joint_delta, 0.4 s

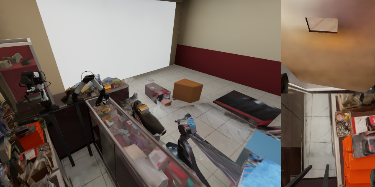R joints -13 77 99 -83 -6 -10, 279 -197 483, 50 0 -87, -2 -100 -1, 98. L joints 62 132 73 -55 -15 10, 90 414 89, -42 -23 -88, 71 -68 -17, 98. Camera 1678 -72 1142, -68 53 -50, 62 79 0

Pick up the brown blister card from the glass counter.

L549522528488566563500
